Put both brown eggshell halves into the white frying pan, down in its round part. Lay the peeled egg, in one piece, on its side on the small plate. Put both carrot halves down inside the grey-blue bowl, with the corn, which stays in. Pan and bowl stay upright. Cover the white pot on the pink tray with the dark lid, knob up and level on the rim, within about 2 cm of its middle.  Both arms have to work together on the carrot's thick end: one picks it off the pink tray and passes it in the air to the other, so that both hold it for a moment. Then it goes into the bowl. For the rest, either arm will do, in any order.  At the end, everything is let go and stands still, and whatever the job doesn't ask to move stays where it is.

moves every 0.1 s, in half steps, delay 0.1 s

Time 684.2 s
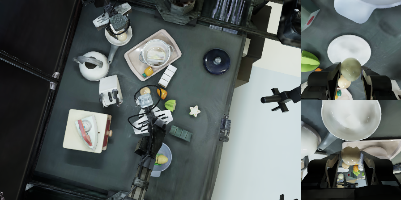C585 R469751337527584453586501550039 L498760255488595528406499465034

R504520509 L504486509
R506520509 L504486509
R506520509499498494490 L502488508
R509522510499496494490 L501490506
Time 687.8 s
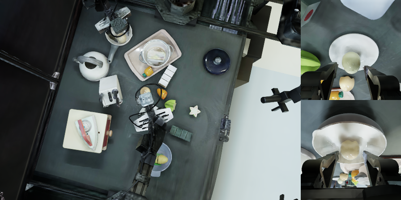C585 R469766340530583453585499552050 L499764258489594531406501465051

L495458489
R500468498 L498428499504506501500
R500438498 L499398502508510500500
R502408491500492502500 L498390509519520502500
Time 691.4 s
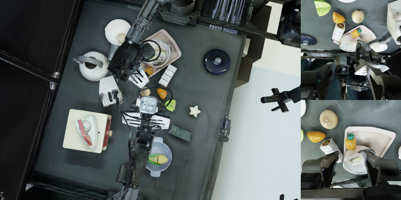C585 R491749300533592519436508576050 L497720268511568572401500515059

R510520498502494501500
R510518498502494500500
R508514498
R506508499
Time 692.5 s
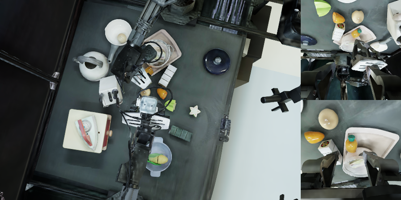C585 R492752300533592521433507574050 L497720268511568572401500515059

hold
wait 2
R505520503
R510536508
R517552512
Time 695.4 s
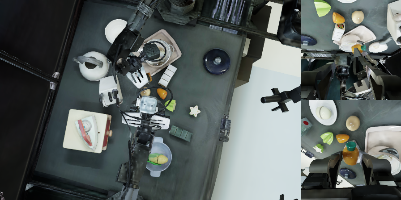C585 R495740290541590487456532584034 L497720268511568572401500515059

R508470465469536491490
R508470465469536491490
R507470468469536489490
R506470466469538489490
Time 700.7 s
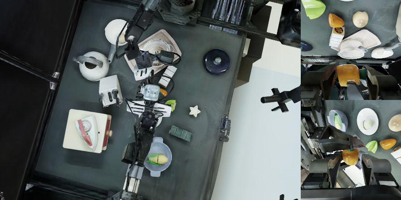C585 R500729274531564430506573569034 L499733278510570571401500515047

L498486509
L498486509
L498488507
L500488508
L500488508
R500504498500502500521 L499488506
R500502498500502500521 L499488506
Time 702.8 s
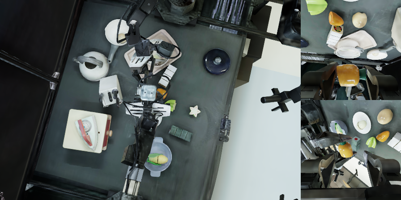C585 R497724283520565426532566567053 L498732275506572570400505504047

R509520504510540483500 L503526419474472494490
R507520502511538485500 L503526419472472494490
R505518503511538487500 L499526418472470494490
R505520503511538487500 L499526418472470494490
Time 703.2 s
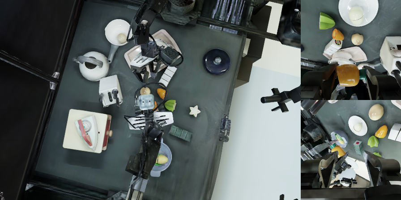C585 R498727284509567427557557559053 L498734263498581559402510483047

R507520502510540489500 L501526418472470494490
R505518503510540491500 L501528418472470494490
R504516501508538492500 L501528418469470493490
R502516501509538494500 L501528418469470493490
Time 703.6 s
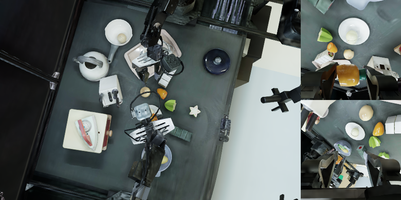C585 R499730285497572431577546544053 L498737251492589545408512462047

R502516501507538494500 L498528416469470493490
R502516501507538496500 L498528416469470493490
R502512501506538499500 L500528416469470493490
R502512500506536499500 L500528414469468493490
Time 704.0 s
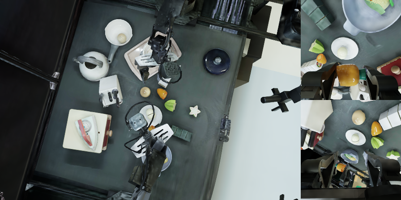C585 R499733286484576437591537521053 L498740239491595529419510442047

R502514500506534501500 L499536412470470495490
R500518500506534499500 L499542412470470495490
R501514496504536499505 L499558426476478495490
R500510492504536499505 L498572441481484496490
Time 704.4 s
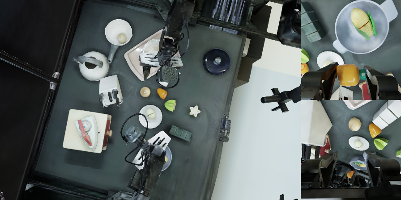C585 R500736288472579446595531496054 L498744226493599513433505426047

R502508489502536500500 L499556461487492499490
R502508489500536498500 L496536474490498502490
R502508491499538496500 L497522480493502504490
R502510491499538496500 L498518482493502504490
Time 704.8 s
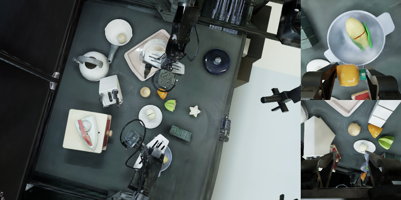C585 R501738289462581456591527470058 L499750222495599509437504422047

R502510491497538497500 L496516483493502504490
R504510491495538495500 L496516483493502504490
R502512489495538495500 L496516483493502504490
R502514489495538495500 L496516483493502504490
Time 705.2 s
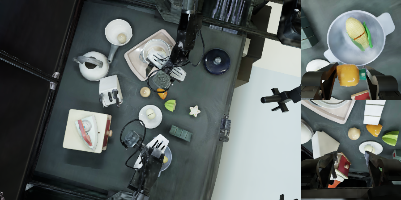C585 R501741290455583466581521445058 L499750222495599509437504422047

R502516489494538493500 L496516483493502504490
R502516489492538494500 L496516483493502504490
R502518489490538492500 L497512486495502503490
R502522491492538492500 L498508490
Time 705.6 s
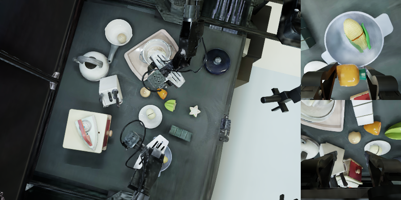C585 R502744290452584475564513424058 L498752221494600508437502422047

R500530490491536490500 L499504494
R497534488489536490500 L499504494
R497522486493522496500 L497504497
R492518485496510499500
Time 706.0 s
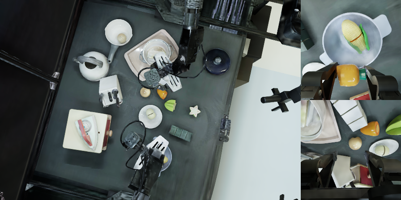C585 R503750290453586482544505410058 L498752221493600507436501423047

R488516486498506500500
R485518487498506500500
R485516487
R487514487496502501500
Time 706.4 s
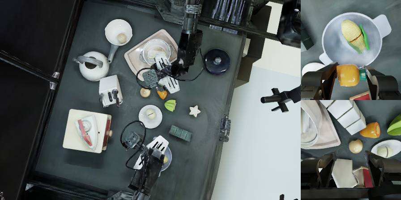C585 R502753290454587484538503408058 L498752220493600507436501423047

R487512487496502501500
R485512487498502500500
R486512491
R489506490
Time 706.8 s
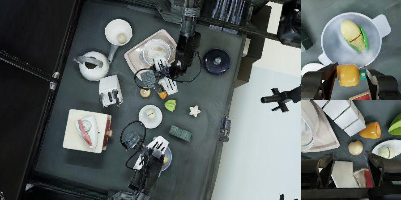C585 R501756289455588484536501407058 L498752220493600507436501423047

R491500490
R493498489
R493498489
R493498489
R493498489
R493496489
R493496489
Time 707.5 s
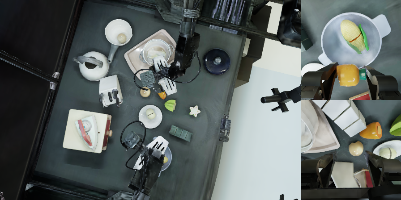C585 R501757289455588484535501406058 L498752220493600507436501423047

R494498491
R494498493
R494498493
R495498495
R495498495
R494498493
R495498495
R495498495
R495498495
R495498495
R495498495
R495500495
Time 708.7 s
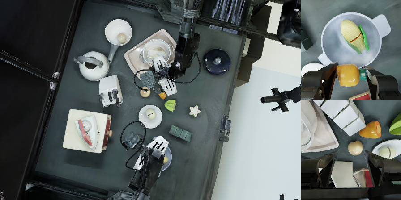C585 R501756288454587484536501407058 L498752220493600507436501423047

R495500495
R495498495
R497498495
R497498497
R497498497
R487516489 L502514500
R475530483 L502530500
R465544475 L501544498
R463550474 L501548498
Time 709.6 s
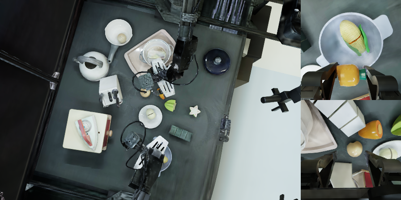C585 R499759287454587484536502407058 L498755220493600506437500423047

R465548474 L499548496
R467546475 L500546498
R479528482499500502460 L500530498500500500514
R489510490499500502460 L500514498500500500509
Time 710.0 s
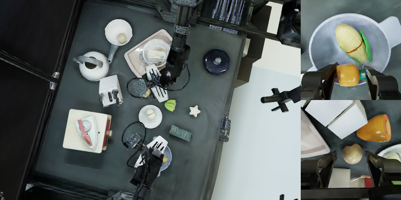C585 R493768283454587484535501407051 L498764220493600506436500423048

R495500495499498502460 L500502498500500500507
R497500497500498500460
R497500497500498500460
R498500499500498500460
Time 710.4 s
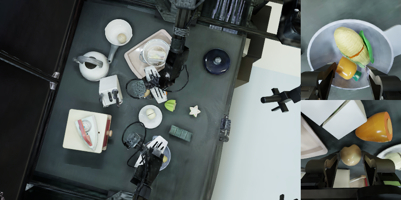C585 R492769282454587483535501406043 L498764220493600506436500423055

hold
hold
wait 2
L500470502
L500440502
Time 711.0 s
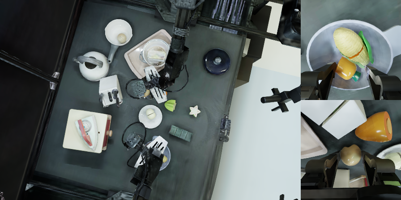C585 R492769282454587483535501406043 L498765219493600506436500423055

L503444505
R498468500 L513428528507504502500
R500436500 L524410548512510505500
R496410501 L535426568517514510500
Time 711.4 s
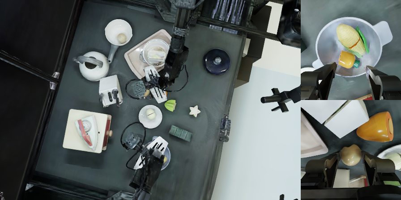C585 R492768283454587484537502407043 L498755220491599506436499423055

R494400501496498501490 L539458577521516511500
R495402505496496501490 L543480584522516513500
R497428503 L531488560517512510500
R491450514498490499490 L532490562517512510500
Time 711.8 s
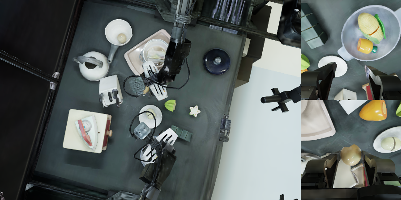C585 R491754284454587483539503408043 L504749231484597516430500429055

R486460528498478499490 L536490574519514512500
R481460542498476499490 L541490585522516513500
R482476545500474498490 L545488586522518515500
R484488545501472498490 L546488588522518515500
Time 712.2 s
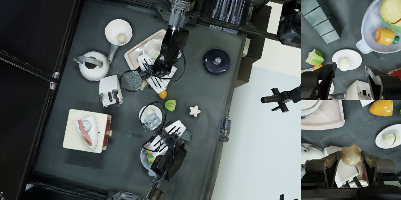C585 R489748287457588479549503413043 L508749240478594525425501434055

R484496545501472498490 L545488586522518515500
R486500545500474498490 L540494589524516513500
R488500542500474498490 L536502590522516513500
R487500540500474498490 L534506590521516511500
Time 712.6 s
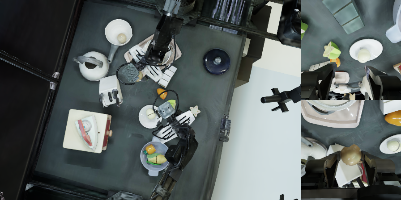C585 R486746295462589473565504424043 L514749253472588538419499441055

R485502549501470496490 L520520584516512508500
R482504554501464496490 L506534575514508505500
R489502538499478496490 L500520551508504500500
R489502538499480496490 L498500533506502499500
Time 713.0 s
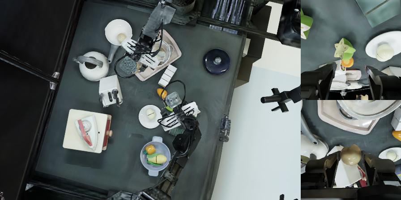C585 R482747304470590467581506442043 L518757266469583547414498448055

R490504544501468496490 L499484521506500499500
R481504556501464496490 L502482516506500499500
R479504559501466494490 L506482515505500497500
R483506556500464492490 L506482515
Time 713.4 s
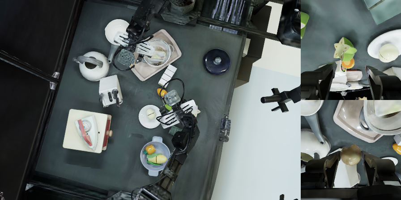C585 R479747311478590464591507460043 L517758268469582548414498449055

R485506555502462491490 L506482515
R485506555502464491490 L503484514
R485506555502462491490 L503484514
R482504552502462493490 L503484514
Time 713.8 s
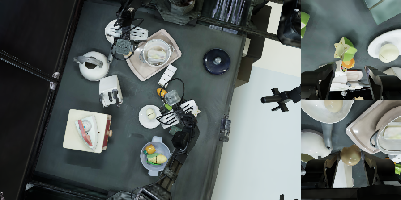C585 R474748323491592461599505490043 L517758268469582548414498449055

R479504550502462493490 L503484514
R477504551501460494490 L503484512
R478504553502460493490 L503484514
R476504555502462493490 L503484512
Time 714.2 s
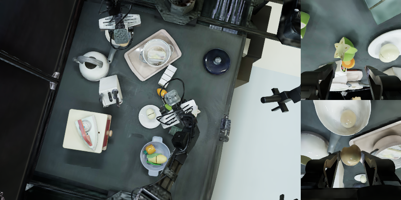C585 R470748333503593463599504517043 L517758268470582548414498449055

R477502557503460495490 L503484514
R476508555503462495490 L503484512
R479512548503468495490 L503484514
R485514539502474493490 L503484512
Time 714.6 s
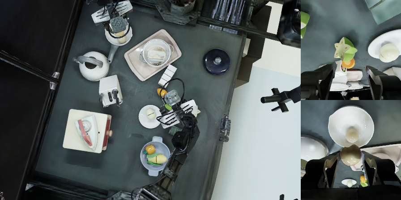C585 R466749342512594467592502539042 L517758268470582548414498449055

R493508520501484496490 L503484512
R497514511499490496490 L503484512
R497518505499494496490 L503484512
R498522507499496496490 L503484512
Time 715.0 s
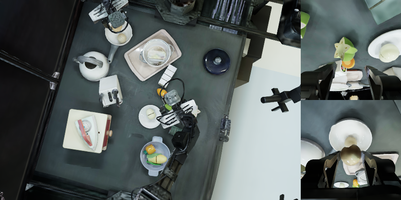C585 R464750347517594470586500550042 L517758268470582548414498449055

R497518505500496498490 L503484512
R499518502 L500488508
R500518502500496498490 L501490506
R499518502 L501492504
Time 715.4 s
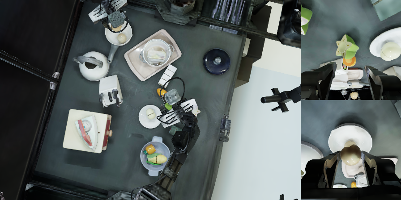C585 R463754349519594471585500553042 L517757269470582548414499448055

R501516504499498496490 L501492504
R502512501 L501492504
R504508499 L501492504
R505504497 L501492504
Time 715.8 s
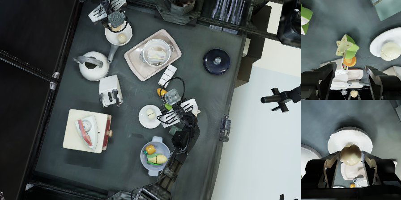C585 R462756350519594471584499555042 L518757269470582549414499448055

R503502497 L501492504
R503502495 L501492504
R503502497 L501492504
R503502497 L500494502
R503502497 L499494502
R503502497 L500494502
R505502495 L500496502
R505502495
hold
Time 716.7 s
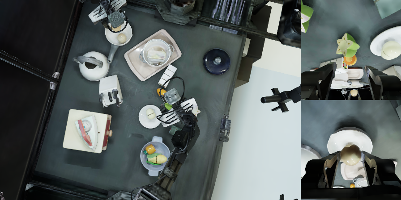C585 R462756350520594471584499554042 L517756270470582549414500448055

hold
hold
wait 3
R500514500 L494512510
R498526500 L488524519
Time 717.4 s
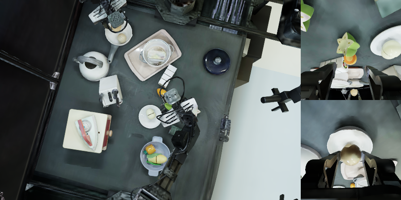C585 R463756350520593471584499554042 L518756270470582549414500448055

R499538502 L478538530
R501544504 L474548535
R503544503 L472552538
R503542503 L474552537
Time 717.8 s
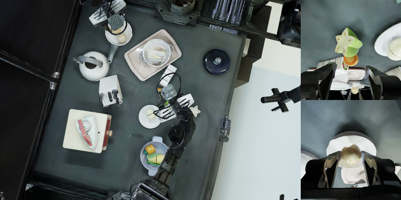C585 R462762349520593471584499554042 L514760275471582550415502448055

R503528503500500500514 L475550533
R505514503500500500509 L478548528
R505506503500500500507 L486534518499502502460
R505504503 L493522506499502502460
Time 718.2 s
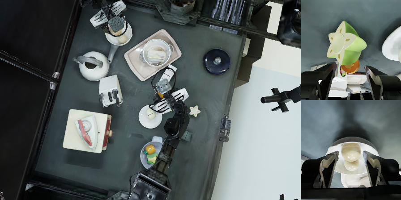C585 R461766349520593471584499555051 L511766281471582550415501448055

R505504503 L500514500499502502460
R507504502 L501514498497500503469
R505502503 L501514496497500503470
R505502505 L500514498498500500470
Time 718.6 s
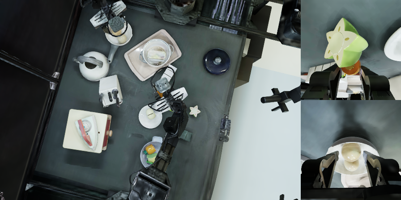C585 R461766349520593470584500555051 L510767282471581550414501448030

R505502503 L501514496
R505504503 L501514496
R505502503 L499516494
R505472503 L499516494
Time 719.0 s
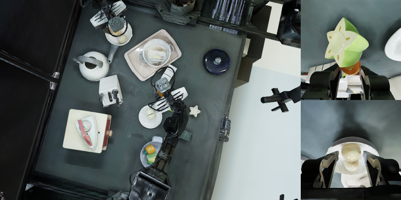C585 R461766349520593470584500555051 L510767282471581550414501448030

R505442503 L499516494
R501444504 L499516494
R504436501 L499514494
R512428499 L501512494
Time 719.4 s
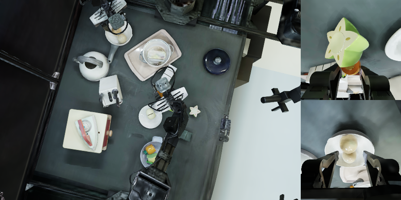C585 R463760350522593471583498555051 L510767282471581551414501448030

R517416496 L501512494
R540438488 L499492494
R561462481503500503500 L499472496
R579480477 L499454496
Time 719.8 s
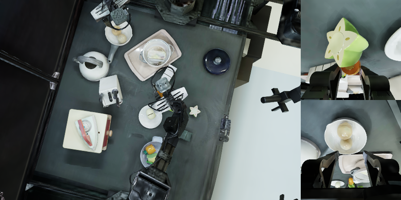C585 R468749349520593470584499554051 L510767282471582550414500449030

R558490484 L500454500
R558496486502500501500 L502436500502502500490
R568500484 L505420495500504500490
R581500478503500503500 L502406493500504498490
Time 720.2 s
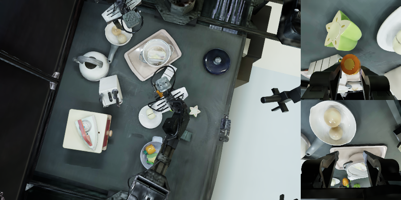C585 R479747346520594472584499554051 L509760281470582548414498449030

R562502483 L505428497
R560502485 L506448482498510499490
R570502485 L502458467492518500490
R582502480 L499460455487524499490
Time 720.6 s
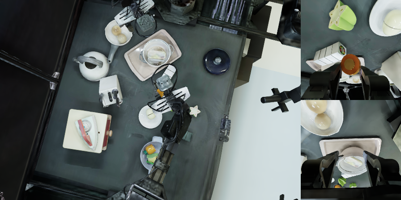C585 R490746343518595473585499553051 L510750279472583548411497454030

R560502483 L499474463491516498490
R560504485502500501500 L499486461491516498490
R570504483 L495496456488520501490
R584504480 L496498451486524501490
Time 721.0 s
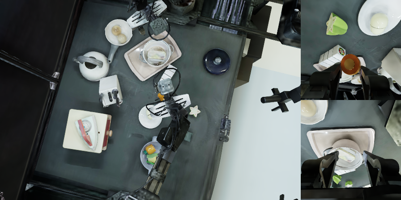C585 R501746340517595473585500553051 L510745272478586546406494465030

R559504488 L496498466492516500490
R557504488502498501500 L495498464491514498490
R565504486 L494500458487518499490
R582504480504498501500 L495502452485522499490
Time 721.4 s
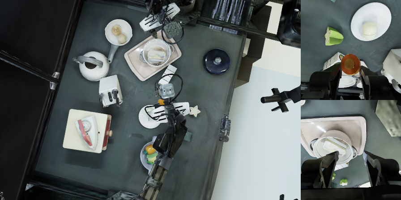C585 R512746337516595474585500552051 L510745266483589542403492478030

R559506488 L495502464490516500490
R559506488 L495502464490516500490
R564506484 L496502460488520501490
R580504481502498501500 L495504454485522499490
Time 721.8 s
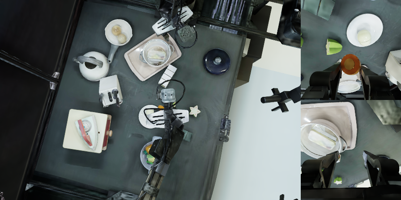C585 R524746334516596475586499552051 L510745260487592538401490491030

R556504486 L495504464489514498490
R554504487503496503500 L495504462489514498490
R560504483 L494504458488518501490
R579502477 L495504452486522501490
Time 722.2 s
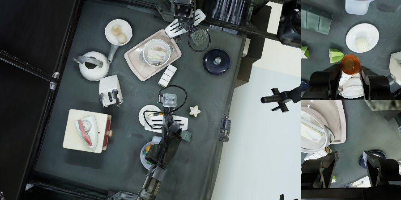C585 R533746332515596476586499551051 L510744255491594534401490501030

R556498478 L495504464488516501490
R556496476500498502500 L495506464487516499490
R561496473 L496506458487518499490
R579496471 L495506452485522499490
